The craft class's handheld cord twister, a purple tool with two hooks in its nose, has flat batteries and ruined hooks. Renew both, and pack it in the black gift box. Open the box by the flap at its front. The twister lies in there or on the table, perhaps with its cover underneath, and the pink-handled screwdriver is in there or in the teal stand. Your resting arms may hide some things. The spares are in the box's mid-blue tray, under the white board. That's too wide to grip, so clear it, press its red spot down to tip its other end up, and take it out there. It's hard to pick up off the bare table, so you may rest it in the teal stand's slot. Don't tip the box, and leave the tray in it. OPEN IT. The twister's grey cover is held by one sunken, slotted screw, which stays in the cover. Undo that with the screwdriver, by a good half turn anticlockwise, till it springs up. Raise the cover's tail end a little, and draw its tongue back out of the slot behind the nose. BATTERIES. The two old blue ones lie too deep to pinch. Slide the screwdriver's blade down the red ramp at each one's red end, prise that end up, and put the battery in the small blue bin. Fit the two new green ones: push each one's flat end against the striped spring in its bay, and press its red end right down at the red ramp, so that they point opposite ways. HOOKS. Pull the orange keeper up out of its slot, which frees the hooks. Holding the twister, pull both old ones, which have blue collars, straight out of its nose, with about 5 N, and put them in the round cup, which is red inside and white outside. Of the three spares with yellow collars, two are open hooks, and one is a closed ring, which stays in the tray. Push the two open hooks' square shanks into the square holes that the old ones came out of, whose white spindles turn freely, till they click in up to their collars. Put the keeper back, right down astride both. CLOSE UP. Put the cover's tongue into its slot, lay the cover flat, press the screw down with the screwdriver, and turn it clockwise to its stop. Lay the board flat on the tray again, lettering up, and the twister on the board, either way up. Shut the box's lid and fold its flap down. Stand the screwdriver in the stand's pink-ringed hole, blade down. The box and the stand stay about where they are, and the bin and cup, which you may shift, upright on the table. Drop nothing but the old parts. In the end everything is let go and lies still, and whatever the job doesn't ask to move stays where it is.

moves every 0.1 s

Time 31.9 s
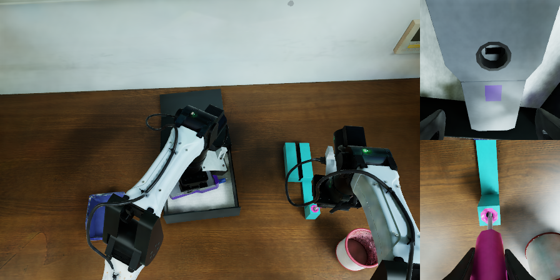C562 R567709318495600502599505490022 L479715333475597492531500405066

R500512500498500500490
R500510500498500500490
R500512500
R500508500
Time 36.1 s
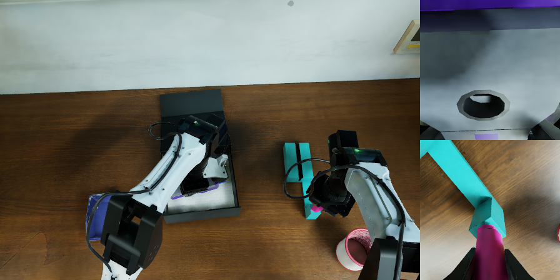C562 R567717318494600498581503441021 L480723332475597492529500404046

R500499501500500500489 L500501500500500500484
R500499501500500500489 L500501499499499500490
R500499501500500500489 L500501499499499500490
L501501501500500500490
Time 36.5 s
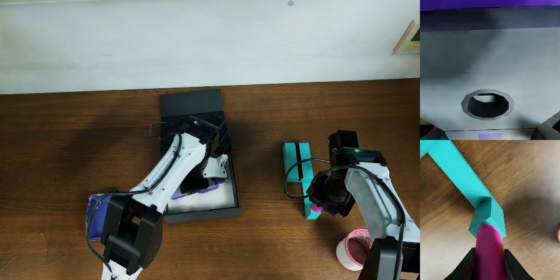C562 R567717318494600498581503441021 L480723332475597492529500404044

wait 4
R501492505503500500490 L501504503
R501485510506500500490 L502506505
R501472510506500500490 L503487504
R501459509506500500490 L502467503
R500452510507499500490 L501458501506501497490
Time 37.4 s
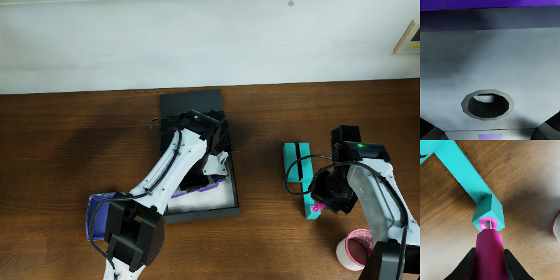C562 R568711319494600497581503441021 L480717333474596491529499404044

R500451508508499500490 L502459503514502492490
R500460504504499500490 L500463499517501490490
R499469500500499500490 L498457496519501490490
R499480501 L501459501515499491490
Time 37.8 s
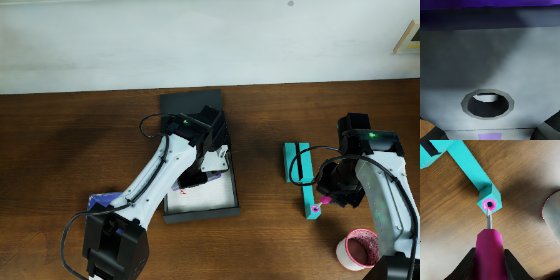C562 R568700319494600497581503441021 L481711335483598507529512405044

R500490503 L503465503509497493490
R500496503 L510478514505492494490
R500497501 L517482525504488493490
R499497502 L521487531507483491490
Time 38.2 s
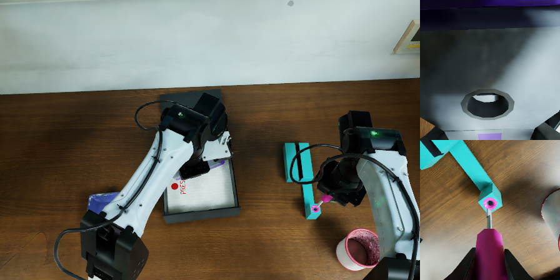C562 R568698319495600498581503441021 L484700340489598515535518408044

R499498502 L520497527506480491490
R500498502 L512498506503471489490
L507495490502463487490
L501494476500455485490
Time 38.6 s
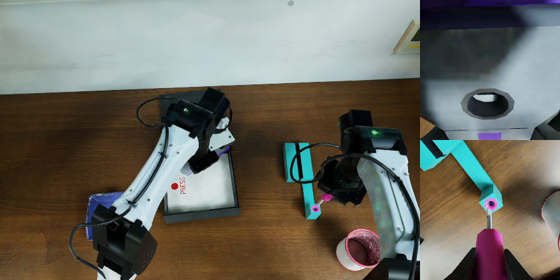C562 R568698319495600498581504441021 L488702343492598516555518419044

L497487467499451484490
L497479466500448483490
L497478466500446483490
L497484465498446484490
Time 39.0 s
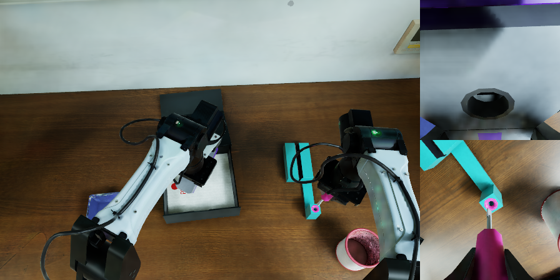C562 R568698319495600499581504441021 L486702331498599510591506459044

L497489464496446485490
L497492464494446486490
L497493465494445487490
L497494465493445488490
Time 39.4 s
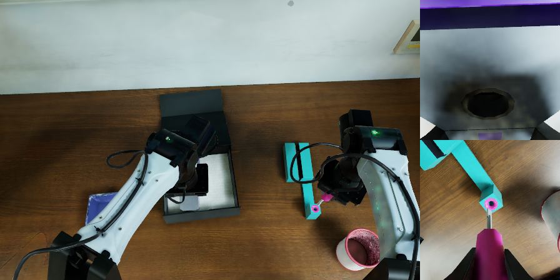C562 R568698319495600499581504442021 L486702321504600505600496502044

L497495465493446489490
L496497464492446489490
L496499464491446490490
L496499464489446491490
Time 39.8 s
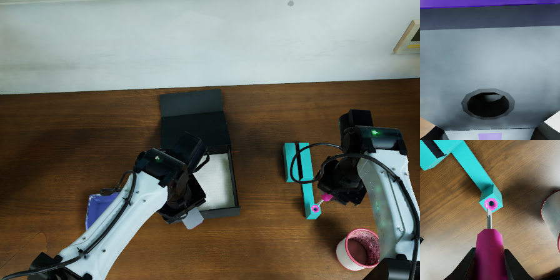C562 R568698319495600499581504442021 L485703308512599500581490557044

L496500465488446491490
L496506466487447492490
L496512465487449493490
L497531471488457495490
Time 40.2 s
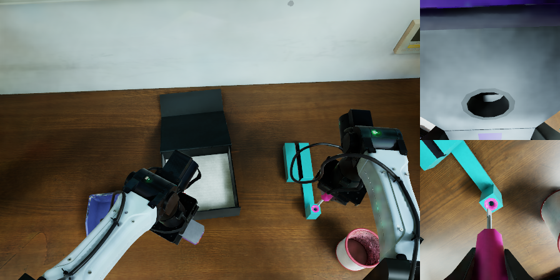C562 R568698319495600499581504442021 L485707299519598498544493590044

L497548476489465496490
L496559479490472497490
L494563477490477499490
L495552482491484500490
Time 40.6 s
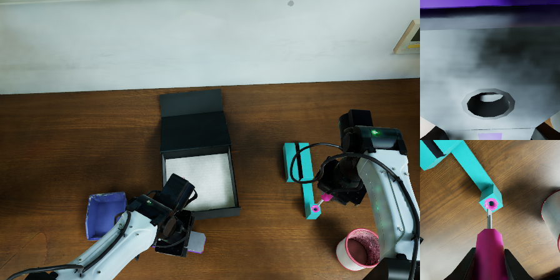C562 R568698319495600498581504442021 L485724295524597499519496598044

L495544485492489501490
L496527489494494501490
L496515490495496501490
L496508491496497501490
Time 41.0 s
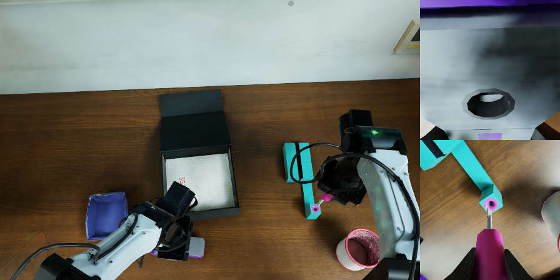C562 R568698319495600498581504442021 L485731294524597497513499599044

L497507492496498500490
L497507492496498500490
L497507492496498500490
L497507493497498501490
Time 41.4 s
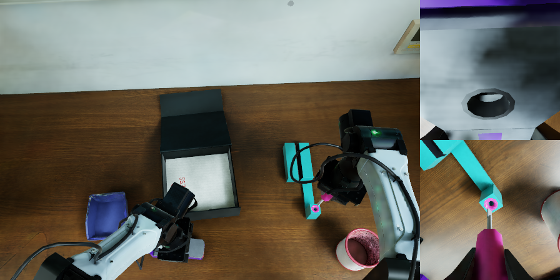C562 R568698319495600498581504442021 L484732293524597496512501599044

L497505495
L498502498
L499501499
L499501499
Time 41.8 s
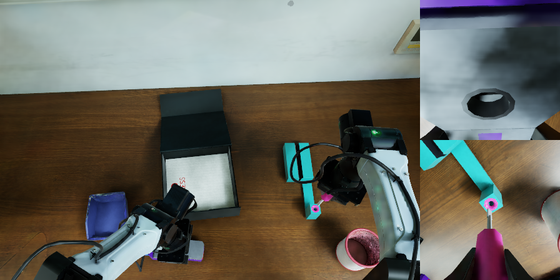C562 R568698319495600498581504442021 L484733292524597495511502599044

hold
L499501499
hold
L499501499
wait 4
R478494495500502500490 L499501499500500500535
R456488490500504500490 L499501499500500500535
R439490486500506499490 L500493508503499499521
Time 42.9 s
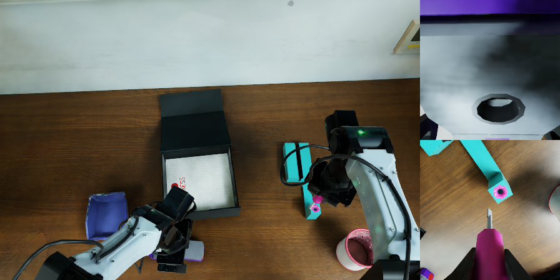C562 R562698318495600496582502443021 L484733291524597494511503599077

R434492484502509499490 L502485518506498497500
R435494482502512499490 L499460518506498497500
R436498479501514499490 L495436517506498497500
R437501477500514498490 L488423518507495496500
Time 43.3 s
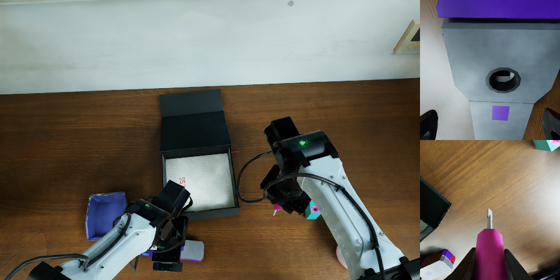C562 R535697312496600495581501441021 L481724291523597493508505600078

R438503478501515498490 L483426517508493496500
R438504481501515498490 L466448516505487498500
R438506486501515498490 L454465517504482498500
R436506489502515498490 L444482519504477498500
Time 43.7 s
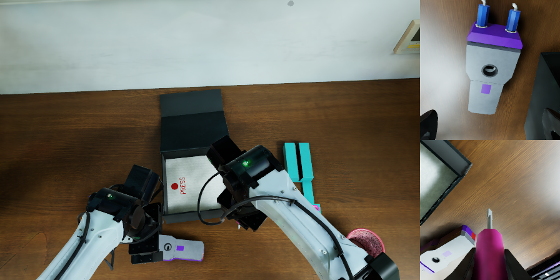C562 R513698304497600495577498436021 L468710295524597499489504599078

R436506488502514498490 L440492518504476499500
R436505488502514498490 L438500514502476499500
R437505487502514497490 L437506510500477499500
R439506487502514497490 L436506512502477499500
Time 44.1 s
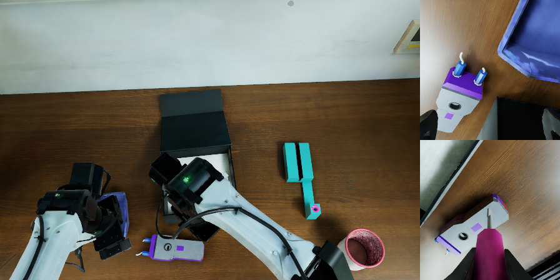C562 R490699300498600496572498430021 L446711299522597507458503591078

R440507487503513497490 L435507513502477499500
R452509490503512497490 L436512513500477499500
R464512493503510498490 L437516513500477499500
R483516498502508498490 L459509512501486500500
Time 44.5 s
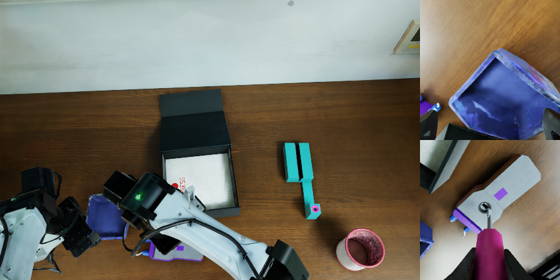C562 R474703295499600496566498425021 L424717302520597512434505575078

R495519501502506498490 L480499510502494500500
R500514502502504498490 L493492510503499500500
R504512500501503497490 L495491511504500501500
R506510499501502496490 L496492511504500501500
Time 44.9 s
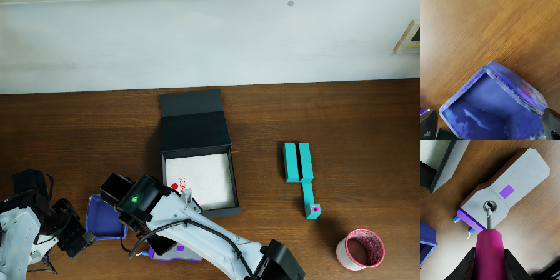C562 R472705296498600497564499423021 L422717302520597512432505573078

R505509499501502496490 L496492510504500501500
R505509499501502497490 L497493508
R505509499500501497490 L498496505
R504506498 L499498503
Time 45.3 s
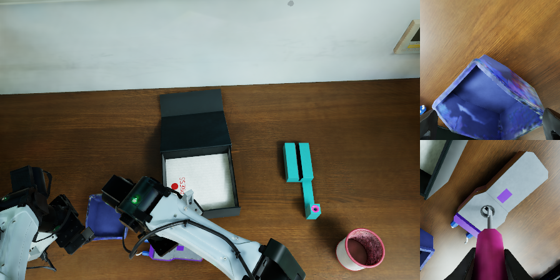C562 R473706296500600497563498423021 L421716304519597514431503573078

R502502499 L499499502
R501502499
R501502499
hold
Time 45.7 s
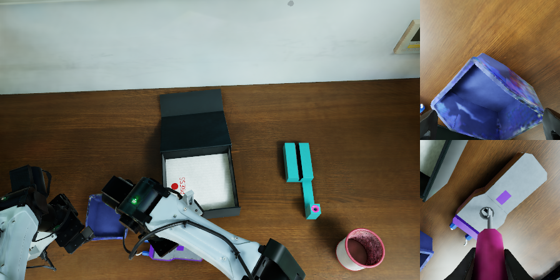C562 R473707296501600498563498422021 L421716304519597515431502573078

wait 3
R498502499
R495503499500499500490
R493505498500498499490
R491504499500497500490
R492500501
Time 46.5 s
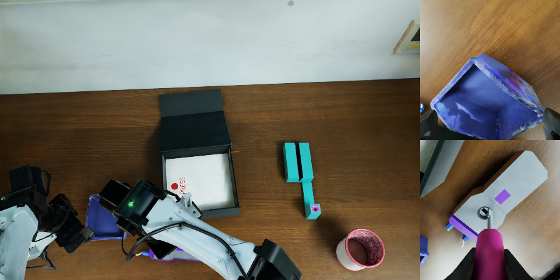C562 R473708295502600498564497423021 L421716304519597515431502573078

R492500502
R494500501
R494500501
R494500501
R494500501
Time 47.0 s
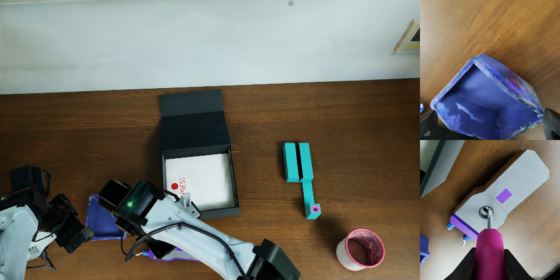C562 R472708295502600498564497423021 L421716304519597515431502573078

R495499501
R496496501
R497493501
R498494500
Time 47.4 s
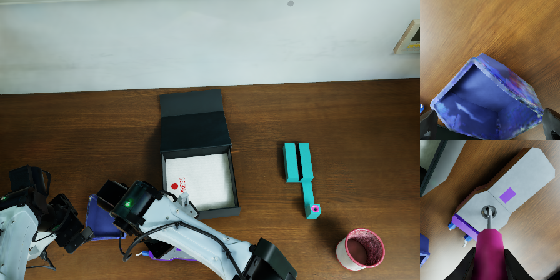C562 R471710295502600498565497424021 L421716304519597515431502573078

R499495499
R499496500
R499496500
R500496500
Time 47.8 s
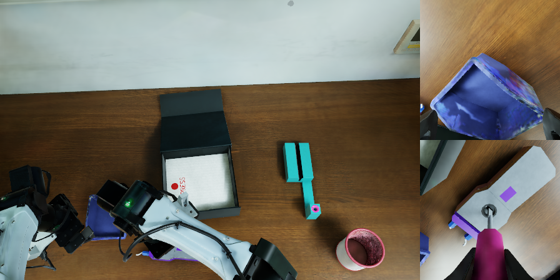C562 R471709295502600497565497424021 L421716304519597515431502573078

R500496500
R500497500
R500497501
R500497500
R500497500
R500497500
R500497500
R500497500
R500497500
R500499500
R500500501
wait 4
R501503500
R502505499
R504507498
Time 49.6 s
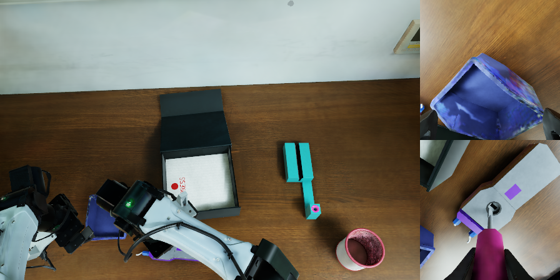C562 R470709295500600499565499424021 L421716304519597515431502573078

R505509497
R504509497
R504508497
R504508498
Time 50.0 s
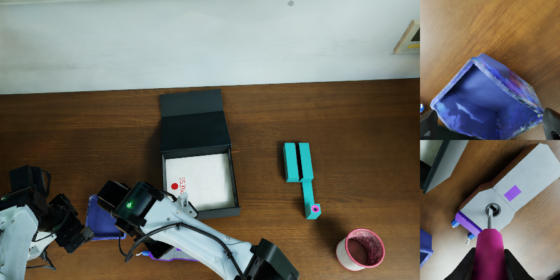C562 R470710295500600499565499424021 L421716304519597515431502573078

R504509498
R504508498
R504507498
R504507497
R504507498
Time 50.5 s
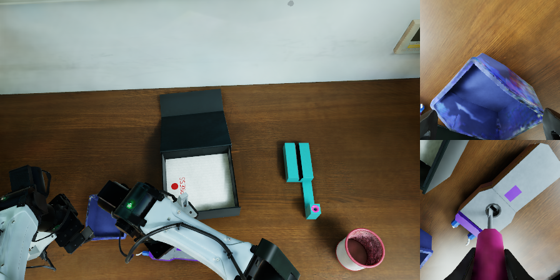C562 R470710295500600499565499424021 L421716304519597515431502573078

R504507498
R504507498
R504507498
R504507498
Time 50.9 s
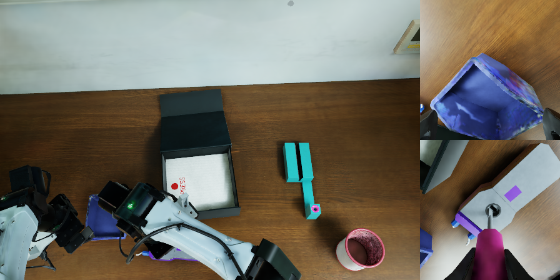C562 R470710295499600499565500424021 L421716304519597515431502573078

R503507498
R503507498
R503507499
R502507499
R502506499
R502506499
R502506499
R502506499
R502506499
R502506499
R502506499
R502506499
R503509499499500497490
R503512498498500496490
R504514498498500496490
R504513498498500496490
R504513498498500496490
R504513498498500496490
R504513498498500496490
R504513498498500496490
R504513498498500496490
R504513498498500496490
R504513498498500496490
R504513498498500496490
R504513498498500496490
R504513498498500496490
R504513498498500496490
R504513498498500496490
R501505500500500498490
R498497502501500501490
R497490502
R497483502502500502490
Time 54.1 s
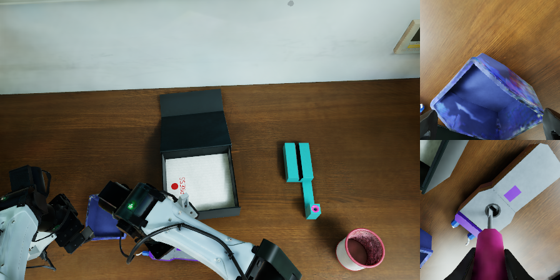C562 R471710295500600498565499424021 L421716304519597515431502573078

R498486501501500501490
R495488503502500502490
R496491503501500501490
R495491503
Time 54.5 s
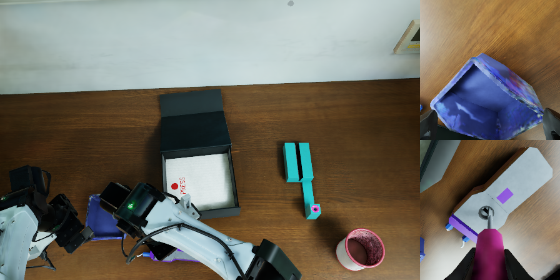C562 R472710294502600497565496424021 L421716304519597515431502573078

R493491504
R492491505
R492491505
R492491505502500502490
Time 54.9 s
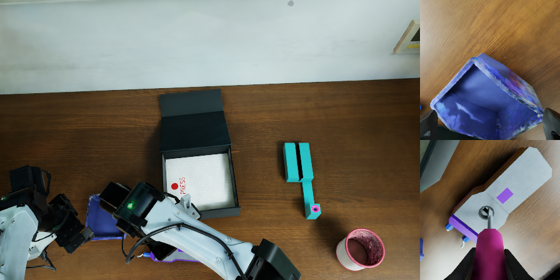C562 R472710294503600497565495424021 L421716304519597515431502573078

R493491505502500502490
R493493504502500503490
R495496503
R497497502
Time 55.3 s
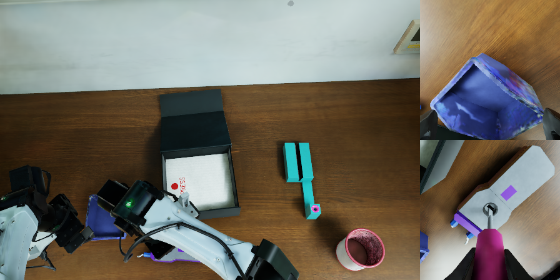C562 R471708294502600497565497424021 L421716304519597515431502573078

R497498502
R498499501
hold
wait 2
R502502498501499500490
